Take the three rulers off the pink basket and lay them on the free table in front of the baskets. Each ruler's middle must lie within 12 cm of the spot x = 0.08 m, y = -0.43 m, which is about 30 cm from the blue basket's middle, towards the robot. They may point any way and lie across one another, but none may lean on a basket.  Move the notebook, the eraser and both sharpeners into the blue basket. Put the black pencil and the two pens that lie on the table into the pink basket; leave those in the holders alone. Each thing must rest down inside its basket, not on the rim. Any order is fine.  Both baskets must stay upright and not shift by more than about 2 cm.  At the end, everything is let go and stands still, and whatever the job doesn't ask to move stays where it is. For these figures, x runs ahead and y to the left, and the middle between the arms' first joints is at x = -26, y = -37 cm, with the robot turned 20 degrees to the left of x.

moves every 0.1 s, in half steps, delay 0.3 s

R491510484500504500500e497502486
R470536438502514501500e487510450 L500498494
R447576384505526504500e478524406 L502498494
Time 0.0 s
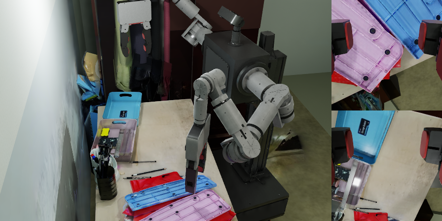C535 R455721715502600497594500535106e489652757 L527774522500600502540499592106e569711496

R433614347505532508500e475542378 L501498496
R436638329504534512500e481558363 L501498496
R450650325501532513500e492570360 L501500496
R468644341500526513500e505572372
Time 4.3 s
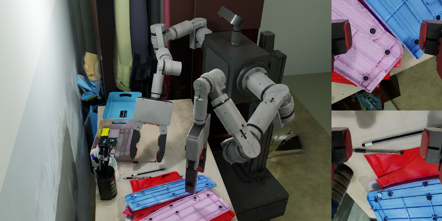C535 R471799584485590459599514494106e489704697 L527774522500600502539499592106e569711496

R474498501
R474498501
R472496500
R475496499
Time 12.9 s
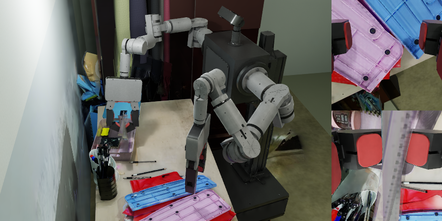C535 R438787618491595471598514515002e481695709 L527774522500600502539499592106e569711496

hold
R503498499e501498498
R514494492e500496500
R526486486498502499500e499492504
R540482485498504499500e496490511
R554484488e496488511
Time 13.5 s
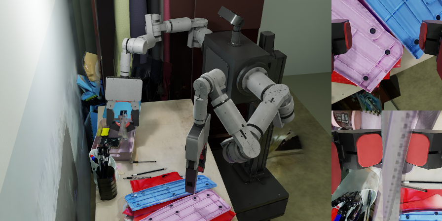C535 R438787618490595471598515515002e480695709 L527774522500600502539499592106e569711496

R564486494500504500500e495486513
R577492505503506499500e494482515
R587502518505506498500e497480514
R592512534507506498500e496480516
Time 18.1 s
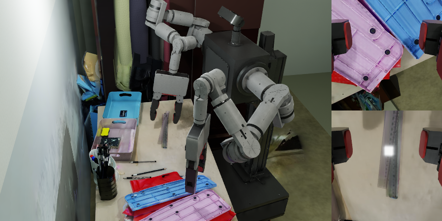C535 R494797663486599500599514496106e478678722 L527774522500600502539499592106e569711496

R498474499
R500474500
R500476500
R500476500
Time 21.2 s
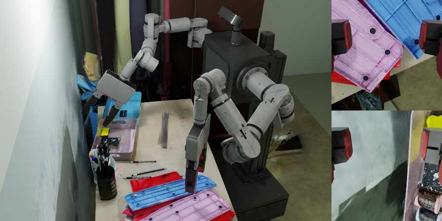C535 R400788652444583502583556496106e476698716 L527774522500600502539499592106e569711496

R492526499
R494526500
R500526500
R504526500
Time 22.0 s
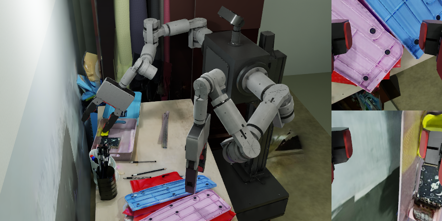C535 R399799652444583502583556496106e476704716 L527774522500600502539499592106e569711496

R528504500
R527500502
R527500502
R526500499
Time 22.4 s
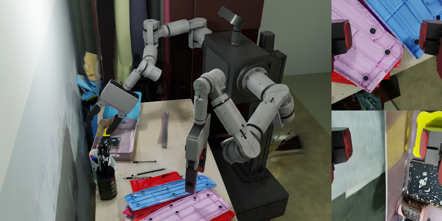C535 R404801650444583501583556496106e476705716 L527774522500600502539499592106e569711496

R525500501
R527500502e499512504
R528500500e499512502
R527502502
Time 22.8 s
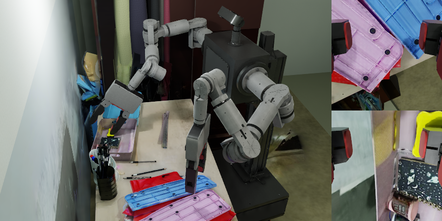C535 R410801650444583501583556496106e476705716 L527774522500600502539499592106e569711496

R527500502
R528498500
R515488501
R499478502
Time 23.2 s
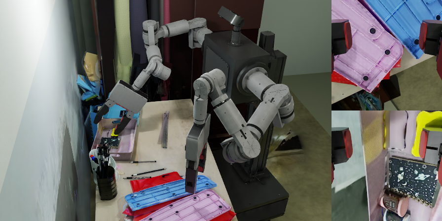C535 R416801650444583501583556496106e476707716 L527774522500600502539499592106e569711496

R504482500496502488500
R513488500491504473500
R516498502489504466500
R519506501487506465500
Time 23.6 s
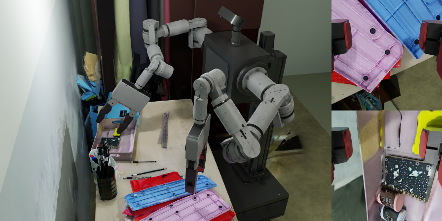C535 R420799650447585500585553496106e475705718 L527774522500600502539499592106e569711496

R513504499493504480500
R513504500494504483500
R517506500492504476500
R513506500491504478500
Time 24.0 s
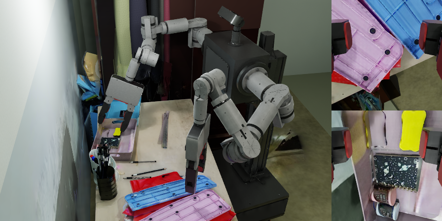C535 R422799651465594496593534489106e473702721 L527774522500600502539499592106e569711496

R513504500493504480500
R515504499493504480500
R513504499493504480500
R511504500496502483500
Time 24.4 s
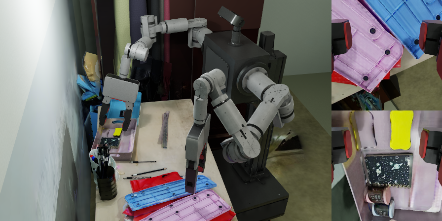C535 R425800651480598492597519486106e473702722 L527774522500600502539499592106e569711496

R509492499496502488500
R510480497496502488500
R504474500496500492500
R503470499
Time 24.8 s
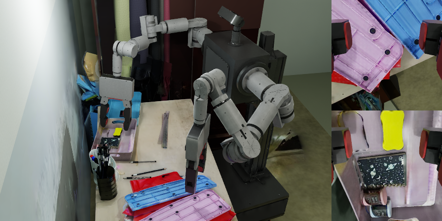C535 R428800651494599487598504482106e474700720 L527774522500600502539499592106e569711496

R501482498
R500496500
hold
hold
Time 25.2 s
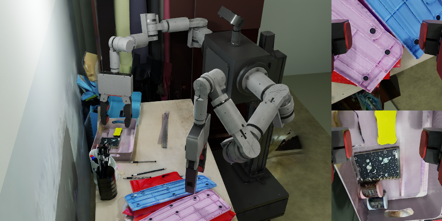C535 R428795651497599485598500482106e475697718 L527774522500600502539499592106e569711496

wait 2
R500508504500494500500
R501518509500488500500
R500522511500486500500
R500522511500486500500
R501524509500490500495
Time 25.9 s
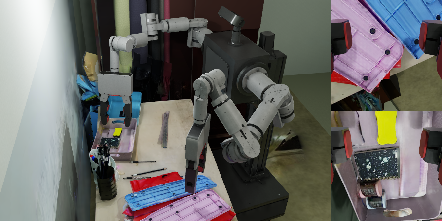C535 R429796651498599485599500485106e475698718 L527774522500600502539499592106e569711496

R500524504500492500495
R499524502500494500495
R499522502500498500495
R500524500500500500495
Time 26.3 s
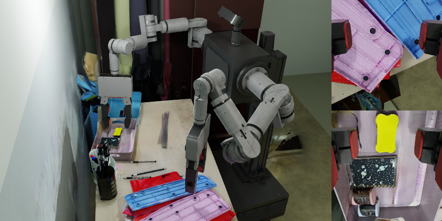C535 R429801653499599485600500494098e474701721 L527774522500600502539499592106e569711496

R500524500500500500495
R500524500500500500495
R499524502500500500495
R499518502500500500495
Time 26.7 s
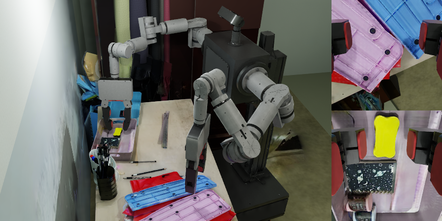C535 R429806653500599485600500497080e473703721 L527774522500600502539499592106e569711496

R500514500
R500508500500500500495
R500504500500500500495
R500504500500500500495
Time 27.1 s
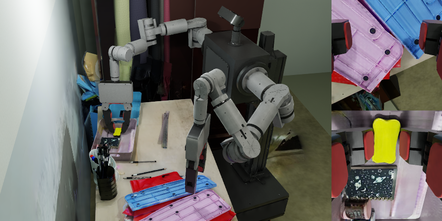C535 R429810653500599485600500497061e473706722 L527774522500600502539499592106e569711496

R500504500500500500495
R500504500500500500495
R498502499500500500495
R500502500500500500495
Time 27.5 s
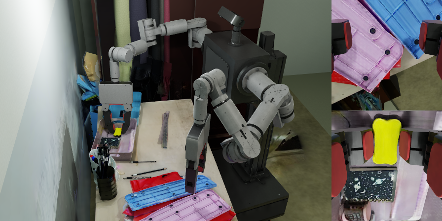C535 R429812653500599485600500497051e473706722 L527774522500600502539499592106e569711496

R500504500500500500495
R498504499500500500495
R500504500500500500495
R500504500500500500495
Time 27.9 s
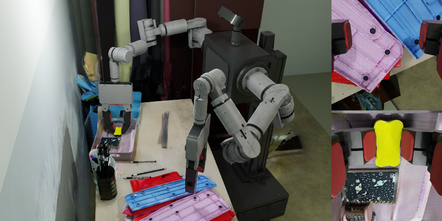C535 R429812654500599485600500497044e473707722 L527774522500600502539499592106e569711496

R500504500500500500495
R500504500500500500495
R500504500500500500495
R500502500500500500495
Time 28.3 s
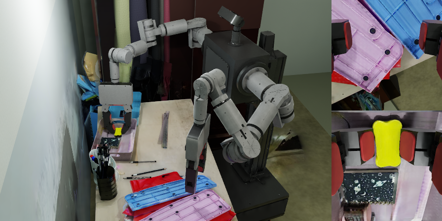C535 R429813654500599485600500496026e473707722 L527774522500600502539499592106e569711496

R500502500500500500495
R501502498500500500495
hold
R500490500
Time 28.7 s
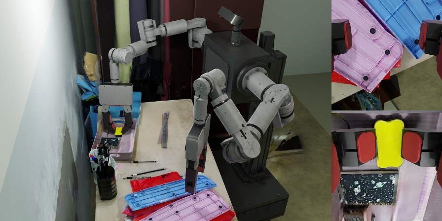C535 R429814654500599485600500496015e473707722 L527774522500600502539499592106e569711496

R500478500
R498474499500500500509
R498472499
R500472500
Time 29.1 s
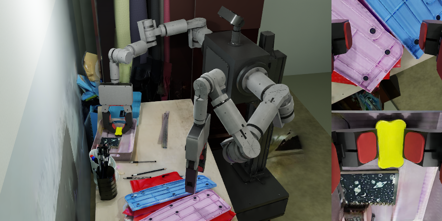C535 R429813654500599485600500496012e473707722 L527774522500600502539499592106e569711496

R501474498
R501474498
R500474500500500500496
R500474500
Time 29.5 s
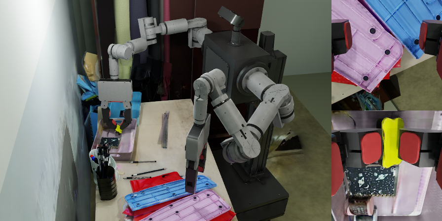C535 R428807654499599485600500496002e473704721 L527774522500600502539499592106e569711496

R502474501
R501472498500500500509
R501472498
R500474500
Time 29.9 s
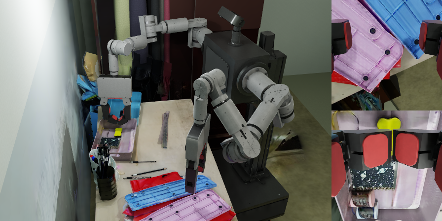C535 R428801654499599485600500496002e474700720 L527774522500600502539499592106e569711496

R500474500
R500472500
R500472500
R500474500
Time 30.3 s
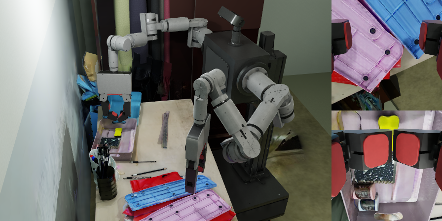C535 R428795654499599485600500496001e475697719 L527774522500600502539499592106e569711496

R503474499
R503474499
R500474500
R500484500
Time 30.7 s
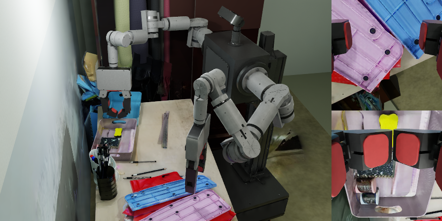C535 R428790654500599485600500496001e476693717 L527774522500600502539499592106e569711496

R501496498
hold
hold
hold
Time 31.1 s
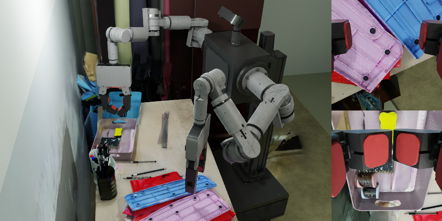C535 R429785653500599485600500496001e478690715 L527774522500600502539499592106e569711496

R499510497500500500540
R500522494500500500540
R500526494500500500540
R500526494500500500537
R500526494499500502509
R500526494
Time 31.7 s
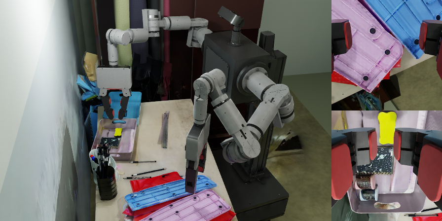C535 R429788653500599485600500497057e477692715 L527774522500600502539499592106e569711496

R500526496e501514492
R500526494e504512489
R501526496502500501513e504512491
R501526498
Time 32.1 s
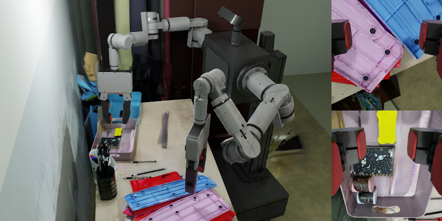C535 R429793651499599485600501497067e476695717 L527774522500600502539499592106e569711496

R501526498
R501528498500502500509
R500528500500502500507
R499526502
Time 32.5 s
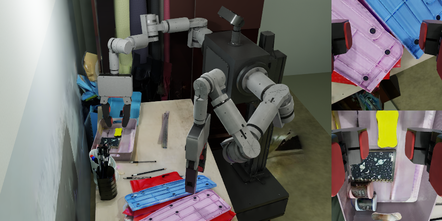C535 R429799651499599486600501497068e476698716 L527774522500600502539499592106e569711496

R500526500
R500528500500500500513
R499526502
R499526502
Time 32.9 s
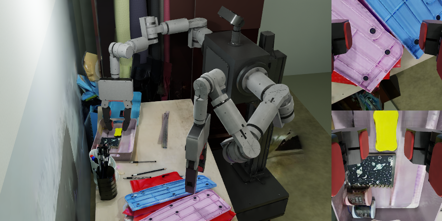C535 R430804650499599486600501497071e475702717 L527774522500600502539499592106e569711496

R500522500500500500508
R500516500500500500509
R500510500500500500495
R500506500500500500495
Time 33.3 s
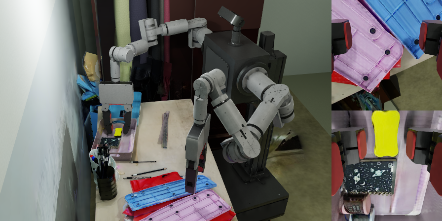C535 R430810650499599486600501497075e475705718 L527774522500600502539499592106e569711496

R498506499500500500495
R500506500501500498495
R499506502500500500495
R501504498500500500495e498506506
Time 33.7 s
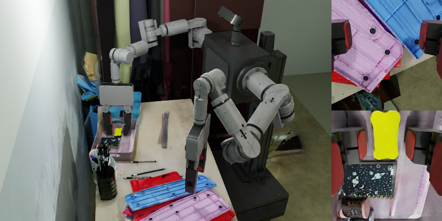C535 R430812650499599486600501497067e475706718 L527774522500600502539499592106e569711496

R500504500498502499495
R499504502500500500495
R500506500500500500495e501500496
R500504500500500500495
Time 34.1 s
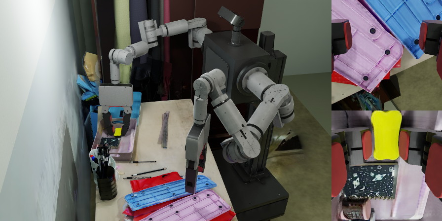C535 R429812650499599485600501497050e475706717 L527774522500600502539499592106e569711496

R502504501500500500495
R502506501500500500495
R500504500500500500495
R500500500500500500495
